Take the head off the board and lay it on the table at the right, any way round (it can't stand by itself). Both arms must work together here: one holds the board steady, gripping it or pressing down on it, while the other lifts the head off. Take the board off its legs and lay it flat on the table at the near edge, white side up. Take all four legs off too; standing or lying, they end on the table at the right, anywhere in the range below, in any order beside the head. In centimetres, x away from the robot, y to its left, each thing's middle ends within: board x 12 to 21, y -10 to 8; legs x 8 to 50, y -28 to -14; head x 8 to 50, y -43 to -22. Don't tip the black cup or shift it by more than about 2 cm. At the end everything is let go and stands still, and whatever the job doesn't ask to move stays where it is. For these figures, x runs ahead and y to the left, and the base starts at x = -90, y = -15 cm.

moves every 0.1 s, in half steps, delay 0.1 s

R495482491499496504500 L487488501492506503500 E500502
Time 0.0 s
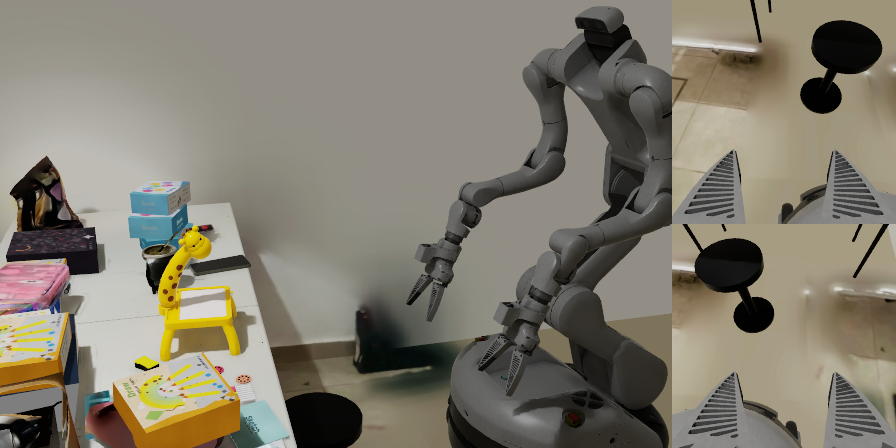C520 R564768776459589480461503592119e671657813 L603766673457588482462500593119e713657706 E500530

R488464482498490506500 L473476502483510504500
R477428465494480510500 L445450502466520510489
R466400456491474516500 L424430502454530514489
R460382449490470520491 L412420504447534515486
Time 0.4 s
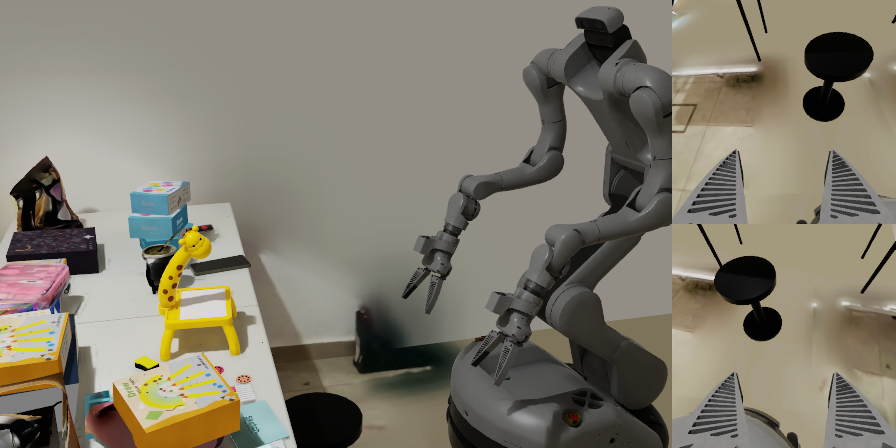C520 R560757770456586472452504588119e670657817 L595759674450582472473516595110e713657706 E500530

R461376446489468522491 L409414500442534516491
R460372443489468522492 L406414503441536517487
R460372439489466522500 L405414501441536517491
R454368436487466523493 L404414503442536516487
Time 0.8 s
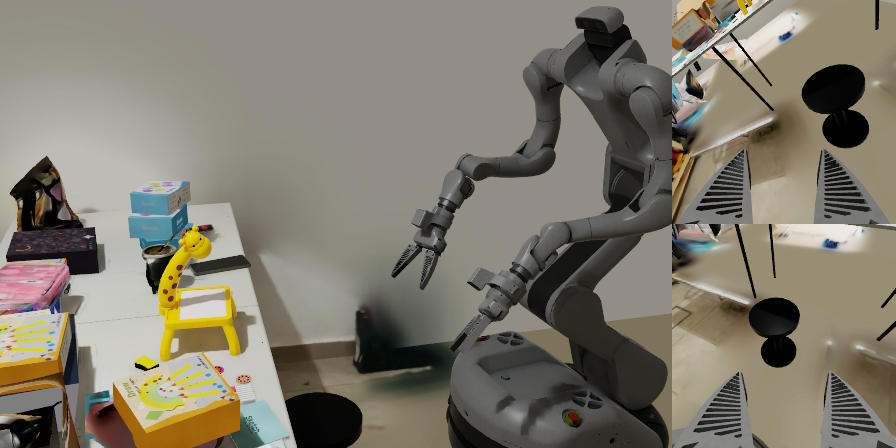C520 R552731759453576455433502574107e666657828 L576742676432560458493552585091e710657702 E500530

R452364438487466523495 L402412502442536516491
R448364441488468523493 L403410500441536517487
R446362442488468523500 L403412500439538517491
R447360440488468523494 L400412501439538517487
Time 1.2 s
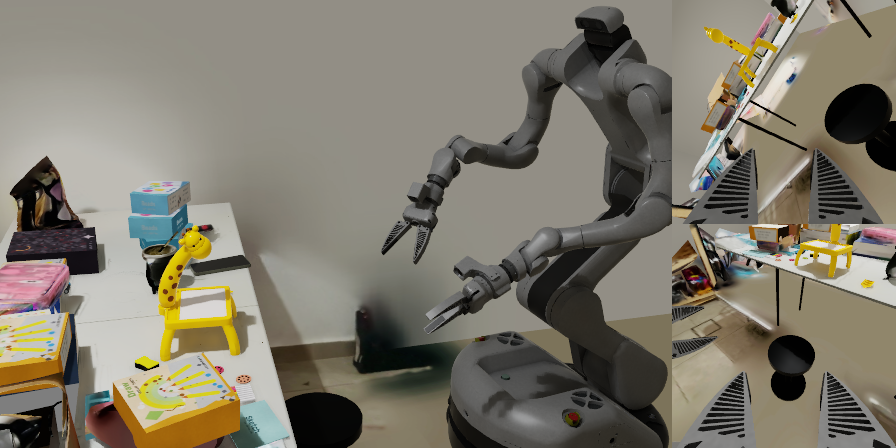C520 R544705745456564437417497556096e654656837 L557724679415533459504583556072e700656694 E500530

R445358439488468525500 L401410499441536517491
R447358440488468525493 L405412501444534516488
R445362444488468523495 L409418500447532515492
R448366442488470523494 L432438497461524512493
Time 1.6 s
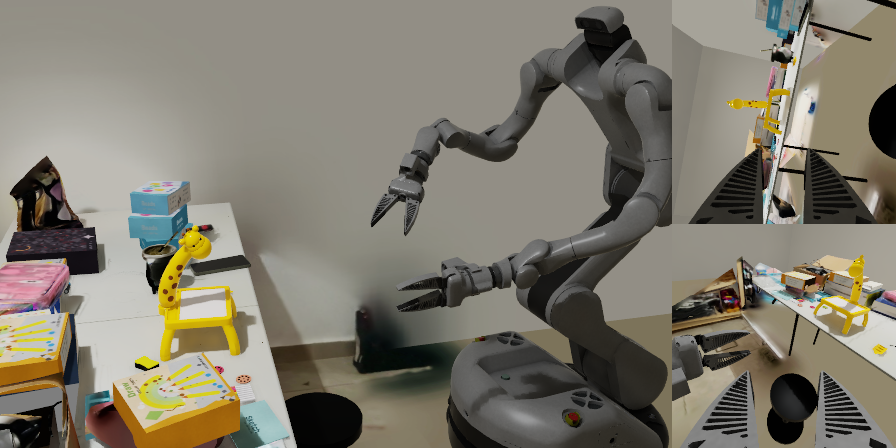C520 R535678733463552423407487536087e637653840 L538707682404508474504599517055e688652684 E500530

R451372444487472521500 L453456494474516507500
R465406458491478516500 L477478497488508504500
R474434474495486513500 L491492496
R488468487496494505500
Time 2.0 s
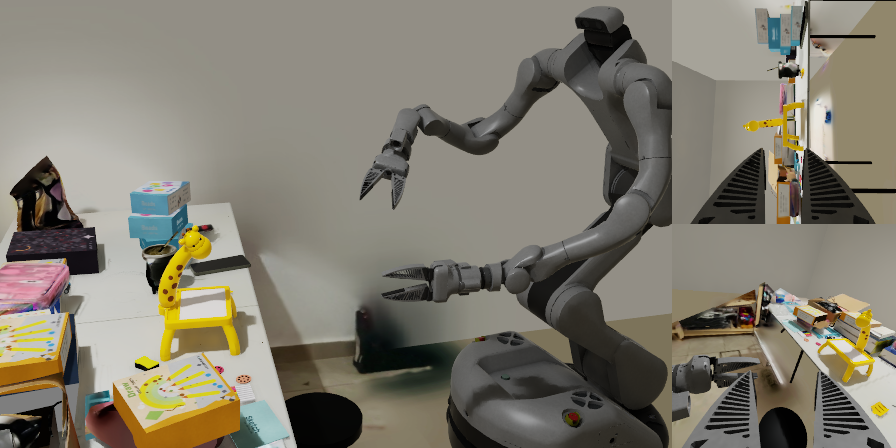C520 R527657723471542414405477520082e622648837 L530700681401500483500600501050e680649679 E500530

R496488494
R501498496
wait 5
B505500500
B510499500
B515499499
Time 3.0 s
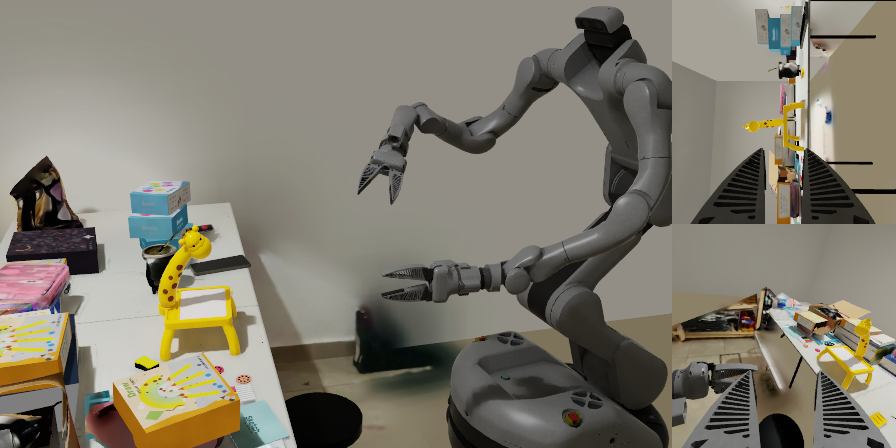C520 R526654722472540413405476519082e619647836 L530700681401500483499600501050e680649679 E500530

B518499499
B520499499
B521499500
B521499500
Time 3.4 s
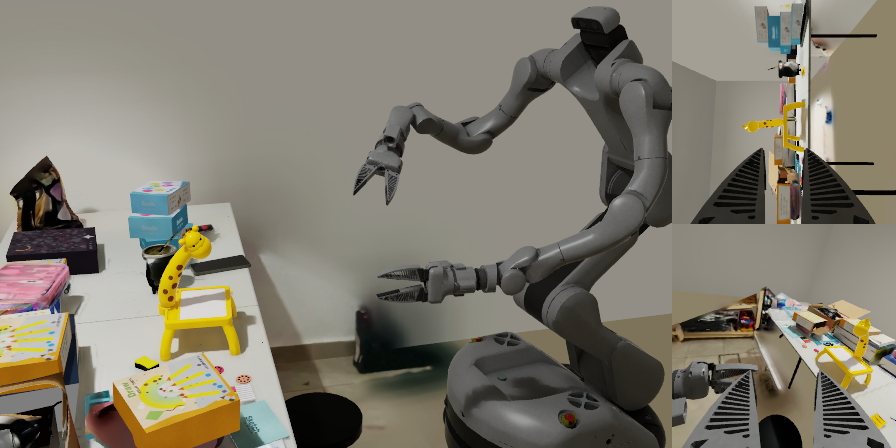C520 R523654721472540413405476519082e616647835 L527700680401500483499600501050e677649678 E500530

B521499499
B521498499
B521498499
B521498500
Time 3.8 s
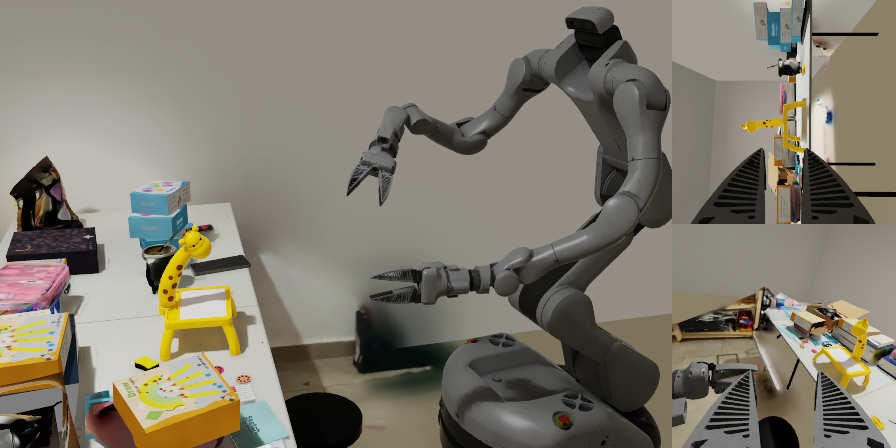C520 R518654719472540413405476519082e611647833 L522700678401500483499600501050e672649676 E500530

B521498500
B521498499
B521498499
B522498499
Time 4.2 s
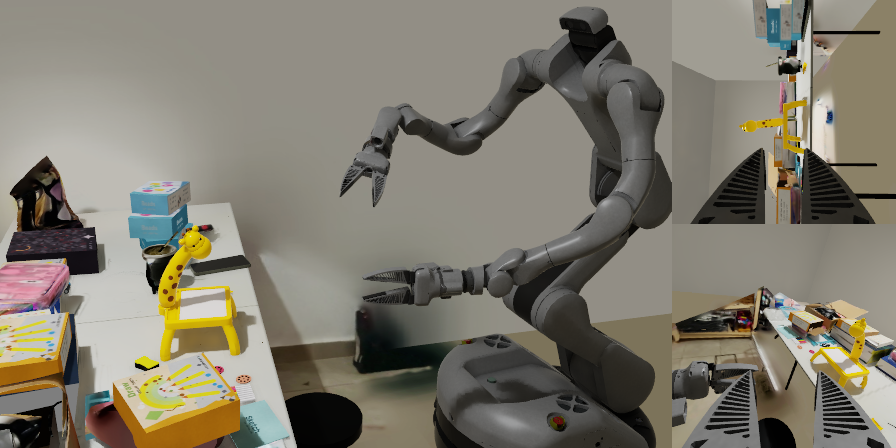C520 R514654717472540413405476519082e607647831 L518700676401500483499600501050e668649674 E500530

B522498499
B522498499
B521497499
B521497499
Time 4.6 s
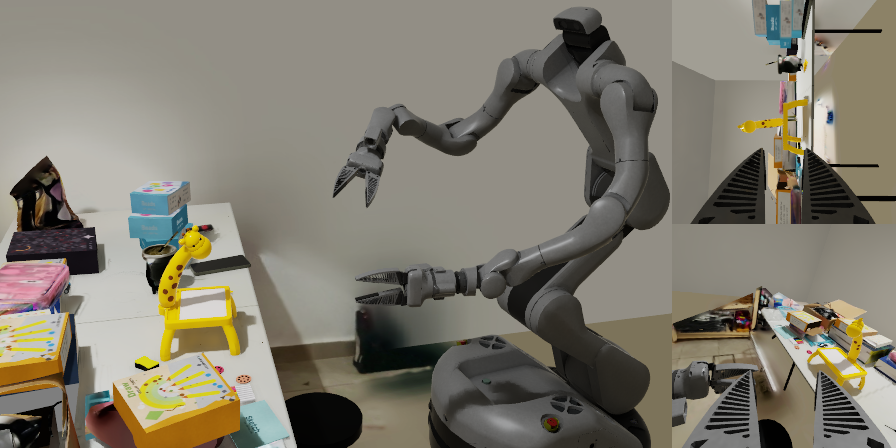C520 R509654716472540413405476519082e602647830 L513700675401500484499600501050e663649673 E500530

B521497499
B521498499
B521498499
B521498499
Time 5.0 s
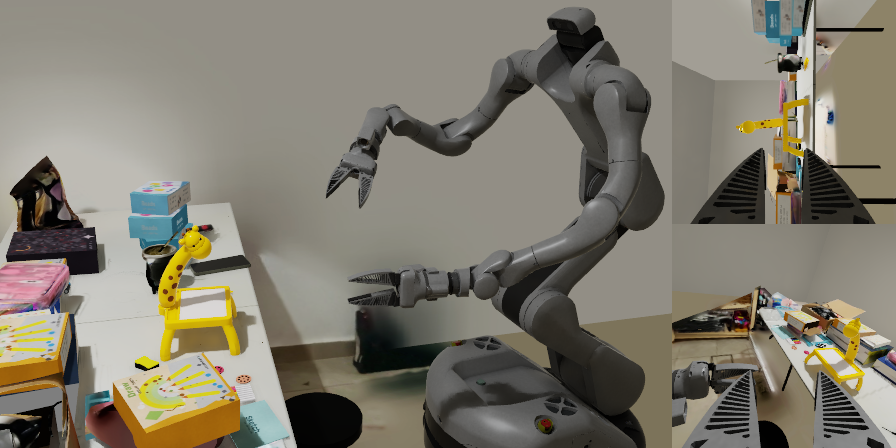C520 R504654714472540413405476519082e598647828 L508700673401500484499600501050e658649671 E500530

B521498499
B522498499
B522498499
B522497499
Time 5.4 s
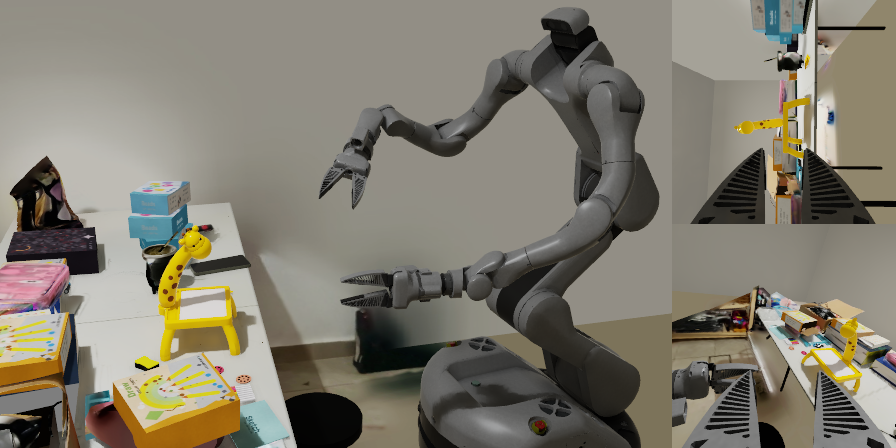C520 R500654713472540413405476520082e593647827 L503700672401500484499600501050e653649669 E500530

B521497499
B521497499
B521498499
B521498499
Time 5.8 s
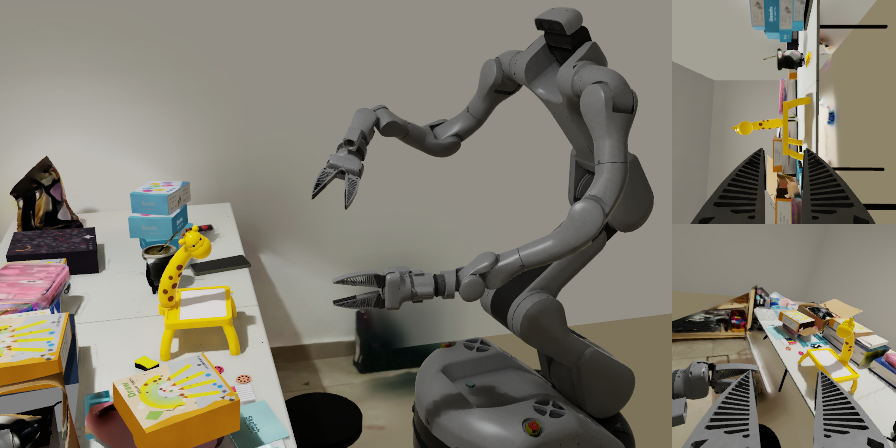C520 R495654712472540413405476520082e589647825 L499700670401500484499600501050e649649668 E500530

B521498499
B521498499
B521498499
B521498499
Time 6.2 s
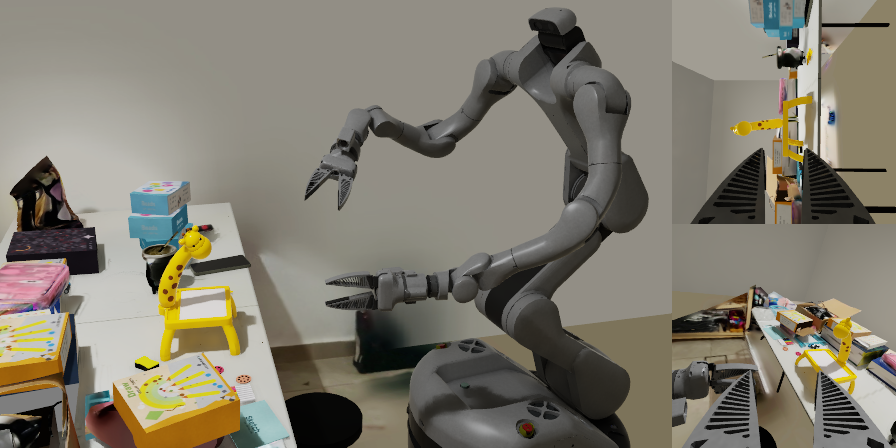C520 R491654710472540413405476520082e584647824 L494700669401500484499600501050e644649666 E500530

B522497499
B522497499
B522497499
B522498499
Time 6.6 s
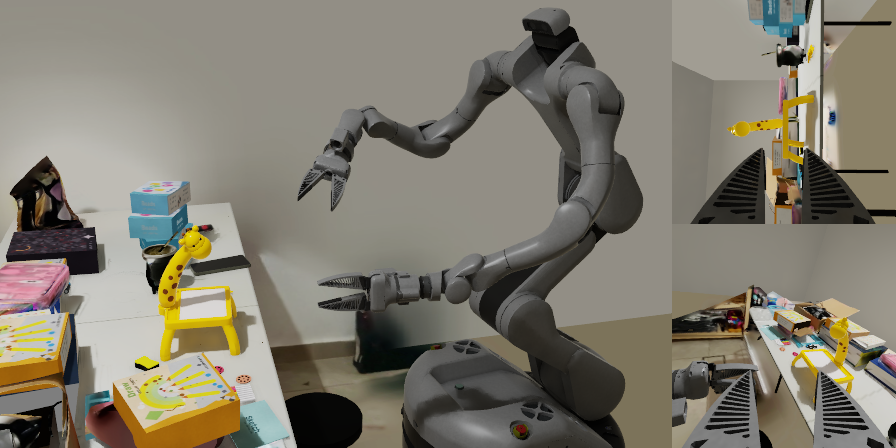C520 R486654709472540413405476520082e580647822 L489700667401500484499600501050e639649665 E500530

B521498499
B521498499
B521498499
B521498499
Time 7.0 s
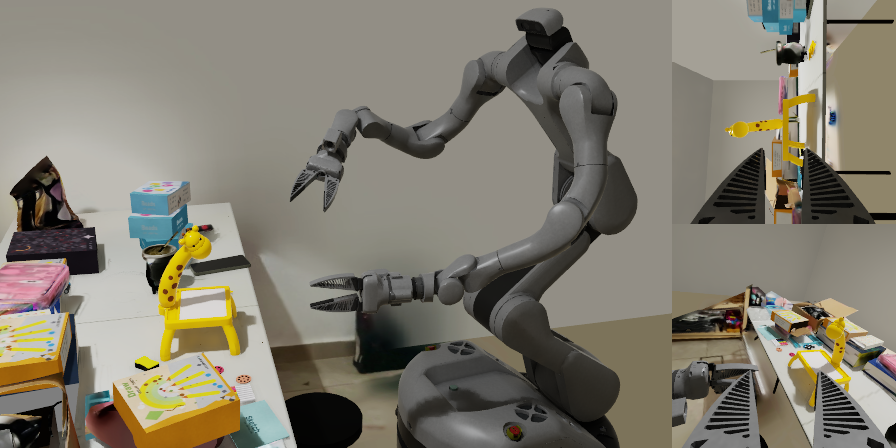C520 R481654707472540413405476520082e575647821 L485700666401500484499600501050e635649663 E500530

B521498499
B521497499
B521497499
B521497499
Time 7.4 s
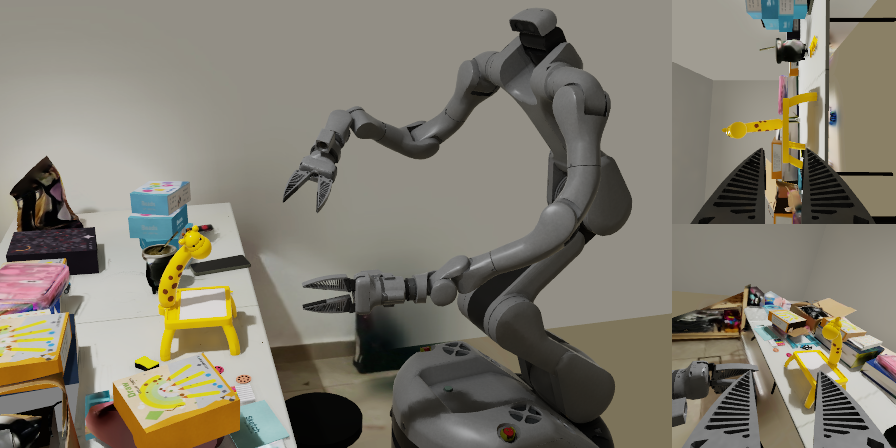C520 R477654706472540413405476520082e571647819 L480700665401500485499600501050e630649661 E500530

B521498499
B522498499
B522498499
B522498499
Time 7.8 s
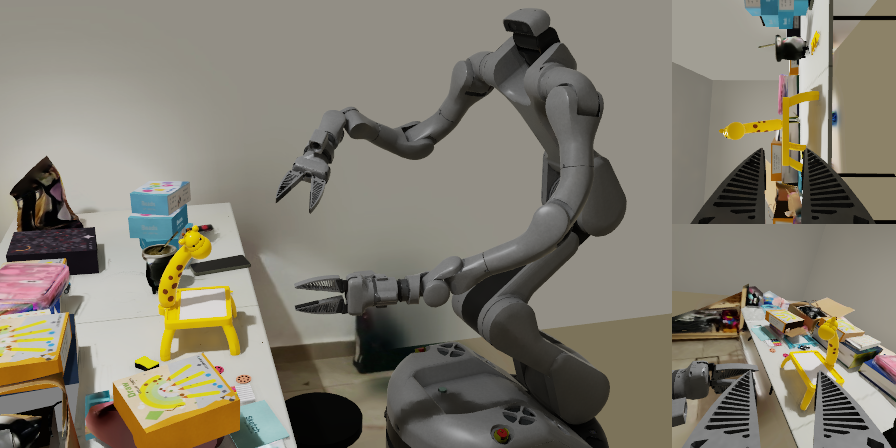C520 R472654704471540413405476520082e566647818 L475700663401500485499600501050e625649660 E500530

B521498499
B521497499
B521497499
B521497499
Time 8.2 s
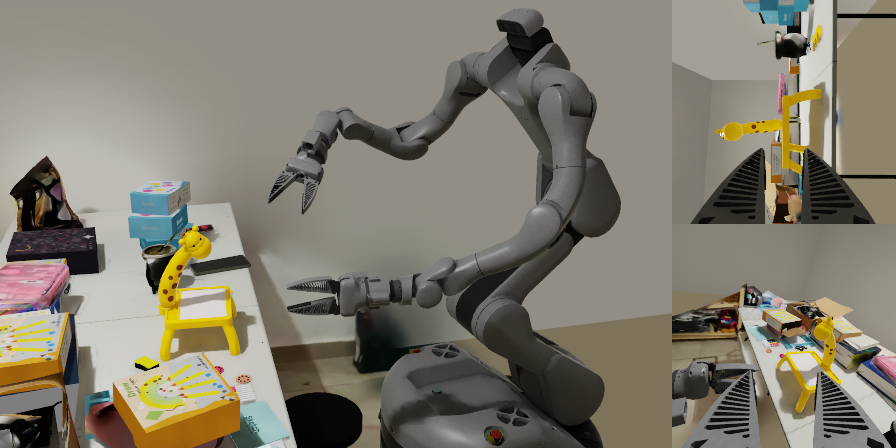C520 R467654703471540413405476520082e562647816 L470700662401500485499600501050e620649658 E500530

B521498499
B521498499
B521498499
B522498499
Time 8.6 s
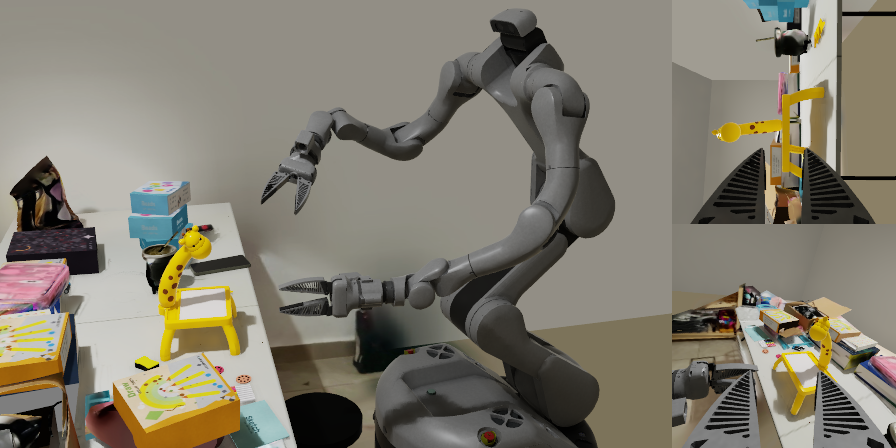C520 R463654702471540413405476520082e557647815 L466700660401500485499600501050e616649657 E500530

B522498499
B522498499
B521497499
B521497499
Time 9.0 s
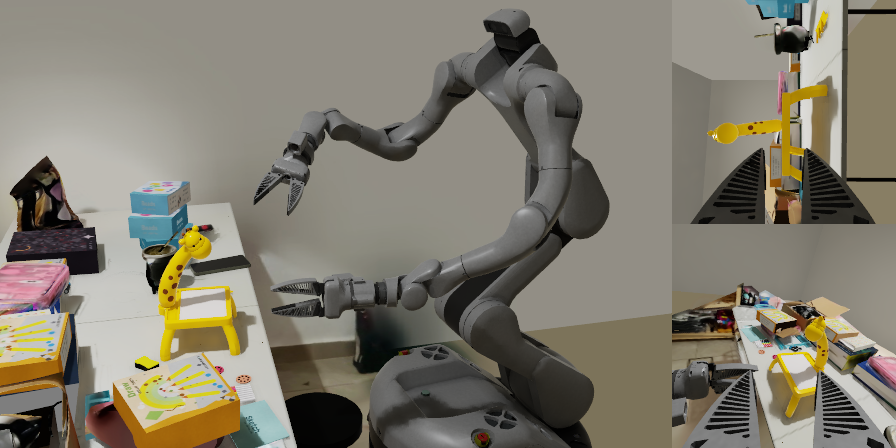C520 R458654700471540413405476521082e553647813 L461700659401500485499600501050e611649655 E500530

B521497499
B521498499
B521498499
B521498499
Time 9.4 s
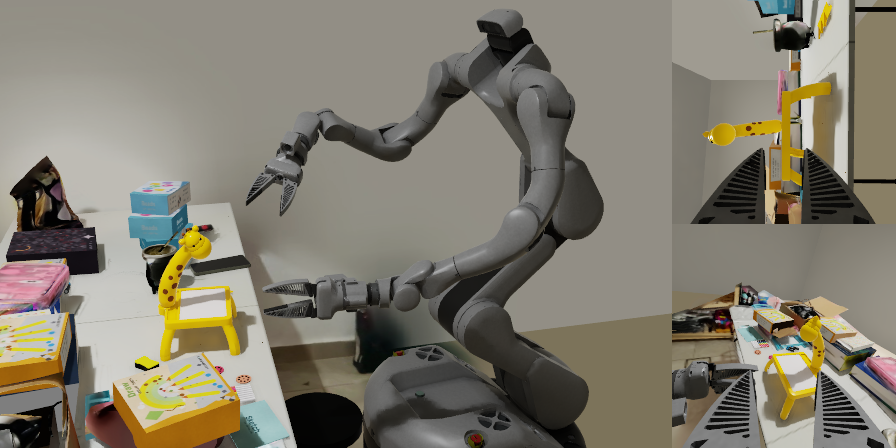C520 R453654699471540413405476521082e548647812 L456700658401500485499600501050e606649654 E500530

B521498499
B522498499
B522498499
B522497499
